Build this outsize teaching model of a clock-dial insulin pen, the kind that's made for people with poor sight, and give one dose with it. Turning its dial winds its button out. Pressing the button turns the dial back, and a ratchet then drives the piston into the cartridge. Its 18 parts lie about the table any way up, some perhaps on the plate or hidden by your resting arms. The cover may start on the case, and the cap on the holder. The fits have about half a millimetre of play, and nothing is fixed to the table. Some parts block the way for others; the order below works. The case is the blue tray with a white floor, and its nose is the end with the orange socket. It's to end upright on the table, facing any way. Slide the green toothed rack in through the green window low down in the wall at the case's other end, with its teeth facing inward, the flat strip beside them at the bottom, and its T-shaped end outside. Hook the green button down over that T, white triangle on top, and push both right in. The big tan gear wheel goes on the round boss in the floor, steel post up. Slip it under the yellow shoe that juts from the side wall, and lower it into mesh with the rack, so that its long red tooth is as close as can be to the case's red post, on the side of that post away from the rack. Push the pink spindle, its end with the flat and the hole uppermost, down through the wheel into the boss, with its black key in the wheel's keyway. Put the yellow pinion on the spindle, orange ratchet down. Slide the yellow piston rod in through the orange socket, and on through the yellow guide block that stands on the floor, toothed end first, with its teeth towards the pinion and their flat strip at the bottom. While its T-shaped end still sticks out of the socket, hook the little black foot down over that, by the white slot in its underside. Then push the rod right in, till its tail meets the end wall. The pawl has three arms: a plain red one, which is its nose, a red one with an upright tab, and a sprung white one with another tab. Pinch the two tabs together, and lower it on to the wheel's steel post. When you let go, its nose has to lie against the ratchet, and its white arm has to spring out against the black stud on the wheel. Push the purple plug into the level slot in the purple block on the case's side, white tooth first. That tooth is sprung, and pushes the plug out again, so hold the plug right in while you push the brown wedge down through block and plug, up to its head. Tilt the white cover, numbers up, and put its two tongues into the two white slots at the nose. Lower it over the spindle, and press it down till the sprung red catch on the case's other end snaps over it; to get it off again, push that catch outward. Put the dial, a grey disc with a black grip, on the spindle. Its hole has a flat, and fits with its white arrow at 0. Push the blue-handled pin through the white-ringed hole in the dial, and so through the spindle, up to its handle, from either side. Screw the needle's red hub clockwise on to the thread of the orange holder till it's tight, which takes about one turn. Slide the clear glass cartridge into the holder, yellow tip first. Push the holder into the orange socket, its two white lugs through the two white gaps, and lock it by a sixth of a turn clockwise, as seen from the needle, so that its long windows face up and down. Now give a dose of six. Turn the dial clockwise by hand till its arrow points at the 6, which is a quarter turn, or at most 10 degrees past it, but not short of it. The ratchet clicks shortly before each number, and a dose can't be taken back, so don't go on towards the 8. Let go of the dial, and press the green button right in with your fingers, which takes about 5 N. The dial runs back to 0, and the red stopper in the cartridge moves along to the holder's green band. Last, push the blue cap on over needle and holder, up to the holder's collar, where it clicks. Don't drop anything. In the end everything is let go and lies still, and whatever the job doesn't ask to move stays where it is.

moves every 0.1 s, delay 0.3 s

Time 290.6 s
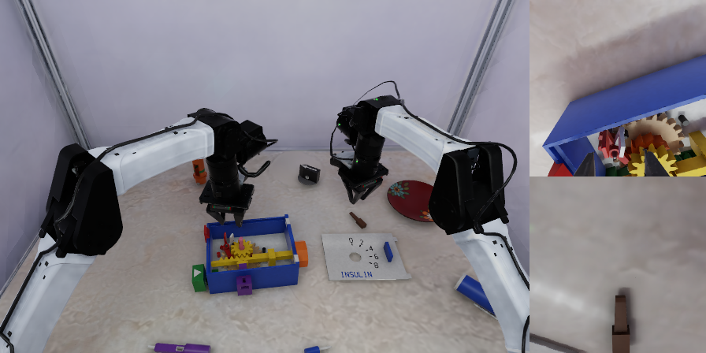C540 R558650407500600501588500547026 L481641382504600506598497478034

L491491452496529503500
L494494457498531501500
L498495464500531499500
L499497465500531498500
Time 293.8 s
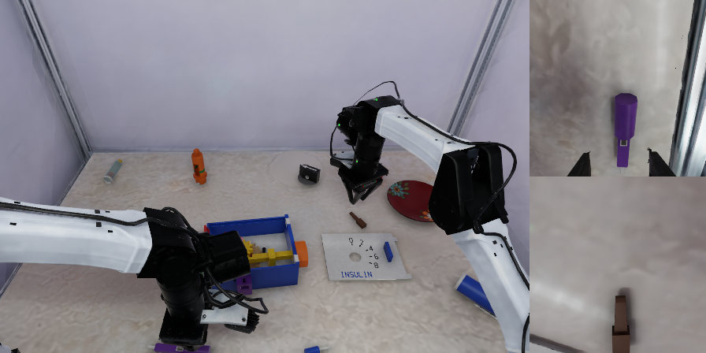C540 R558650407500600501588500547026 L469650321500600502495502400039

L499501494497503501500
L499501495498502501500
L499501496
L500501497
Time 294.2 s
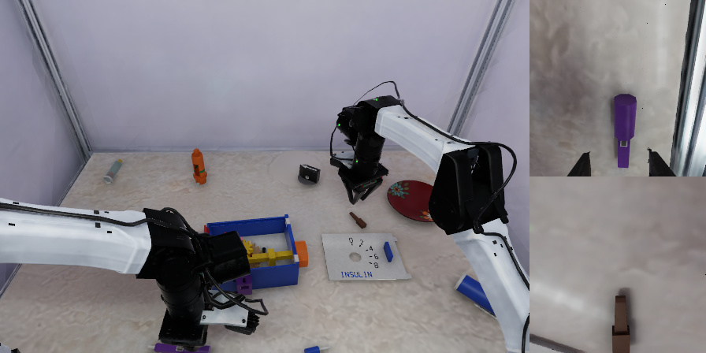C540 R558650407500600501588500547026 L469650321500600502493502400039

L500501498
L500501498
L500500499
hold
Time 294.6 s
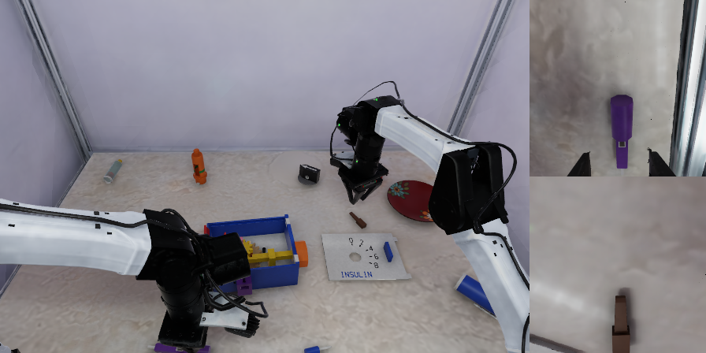C540 R558650407500600501588500547026 L469650320501600501491501400039

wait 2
R500515500 L500504500500500506500
R499530500499500500500 L501507499501500511500
R500530498 L502506500501500511500
R500527499 L503507502502499513500
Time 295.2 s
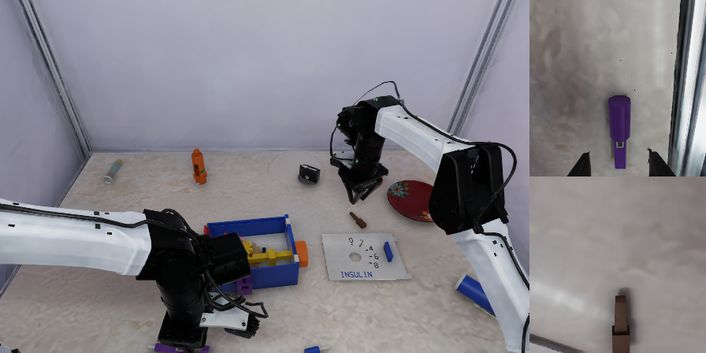C540 R558650407500600501588500547026 L469650320500600500491500400039

R499524501 L501505504504498515500
R500522500 L502507505505498518500
R500518499 L500510504505498520500
R500510499 L495514505504497516500
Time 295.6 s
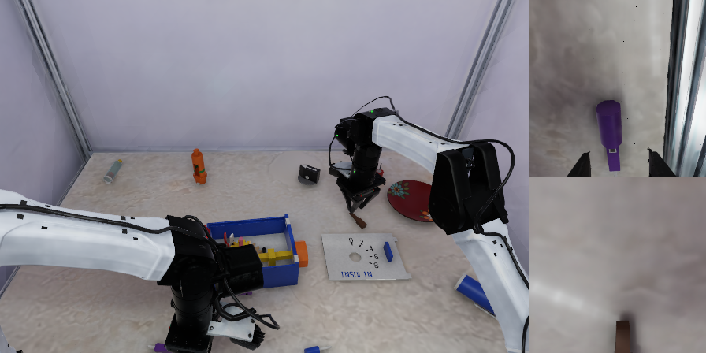C540 R558658407500600500589500547026 L470653318490600498488497401039

R501507498 L491514506504497511500
R502505496 L490511507504497507500
R502505495 L491510507504497504500
R502506494 L491512506504498504500
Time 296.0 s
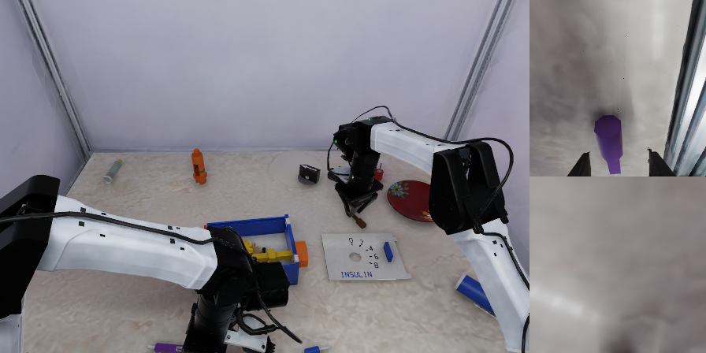C540 R557662408500600501589500547026 L471657318475597500488496401039

R502505493 L490515506503498504500
R502505494 L492516507503498503500
R502502496 L493515507503498502500
L493514507503498502500
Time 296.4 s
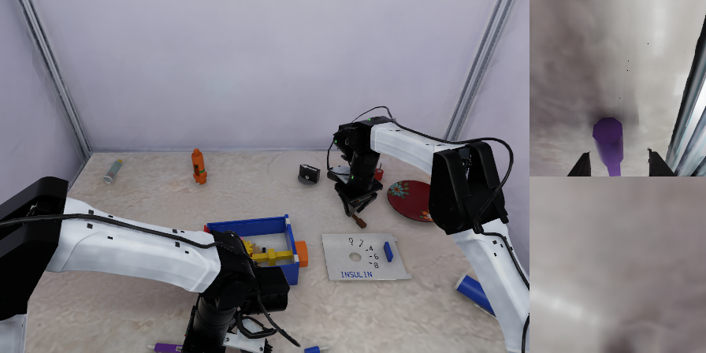C540 R557663408500600501589500547026 L470659318473596500488497401039

L494514507503498502500
L495511506503498502500
L495509506503498502500
L495507506503498502500
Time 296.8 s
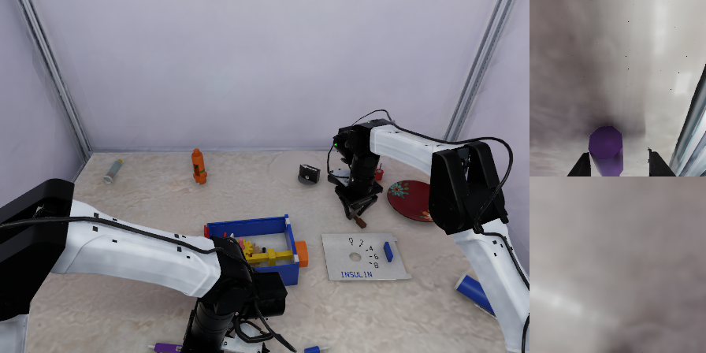C540 R558664407500600500589500547026 L469661318473596501488497401039

L494507506503498503500
L494506506503498503500
L494506506503498503500
R500499500500499500495 L495505505502498502495
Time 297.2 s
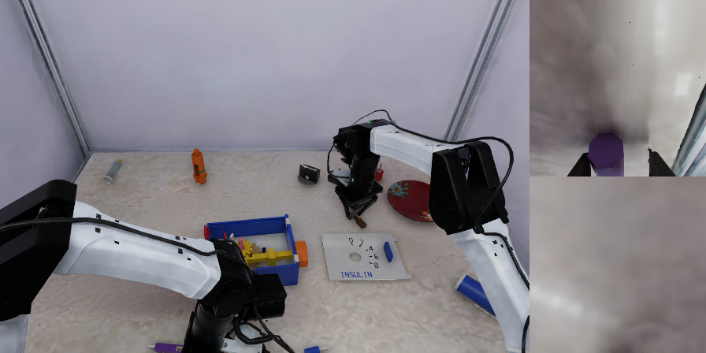C540 R558664407500600500589500547026 L469662318473596501488497401039

R500499500500499500495 L496503504502498502495
R500499500500500500494 L498501504501499501494
R500499500500500500494 L500500502500499500494
R500499500500500500494 L500500501500500500495
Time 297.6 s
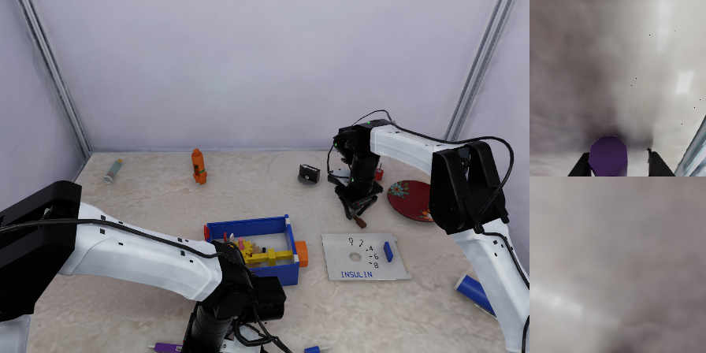C540 R557664407500600500589500547024 L468664318471596502489499401037

R499498500500500500494 L501500500500500500494
R500499500500500500494 L501500499500500500494
R500499500500500500495 L501500499500500500494
R500499500500500500495 L501499499500500499494
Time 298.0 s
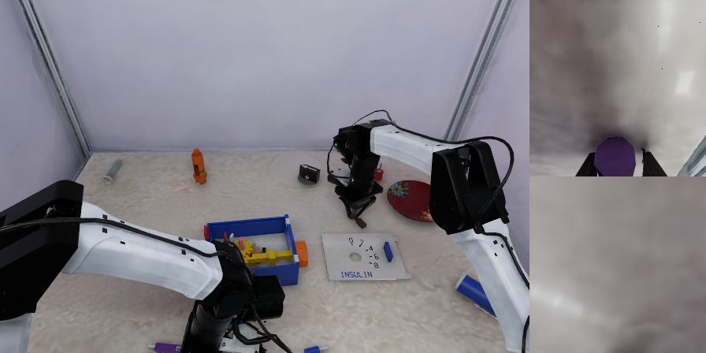C540 R557664407500600500589500547016 L467664319470595503490500401030

R500499501500500500495 L501499499500500499494
R500499500500500500495 L501499499500500499494
R500499501500500500495 L501499499499500499494
R499499501500500500495 L501499500499500499495
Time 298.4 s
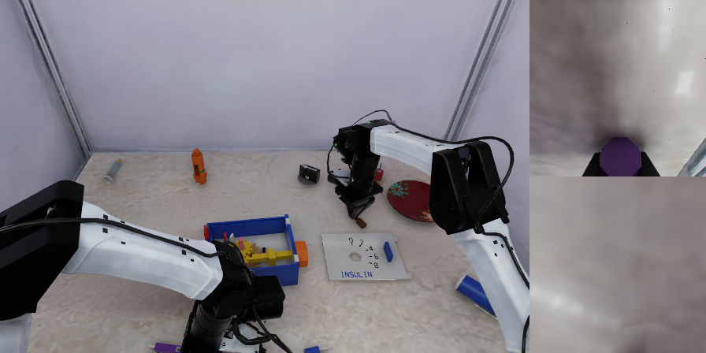C540 R557664407500600500589500547009 L467664319470595503490500400023

R499499501500500500507 L501499500500500499495
R500499501 L501499500500501500507
R500499502
R499499503
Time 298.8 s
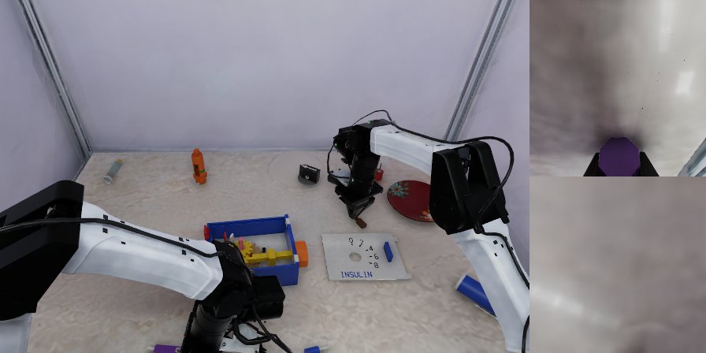C540 R558664406500600500589500547008 L467664319470595503490500400022

R498499503
R499500502
hold
R500502500
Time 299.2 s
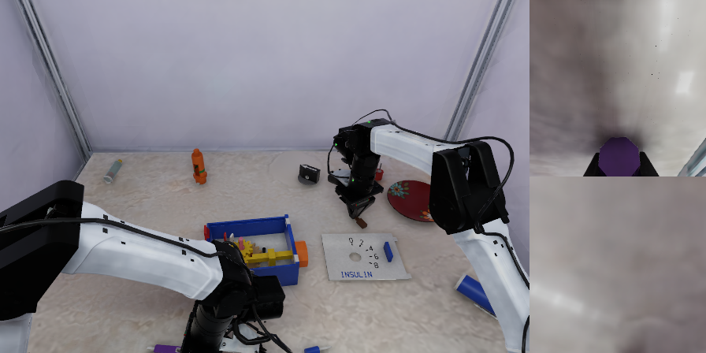C540 R558664406500600500589500547008 L467664319470595503490500400022

R500502500
R500502500
R500502500
hold
R500502500
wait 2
R500482500 L500479500
R500462500 L500459500
R500463499 L492461495500508500500
R501474496 L481469489500516499500
R504493489496500498500 L471483484500523501500
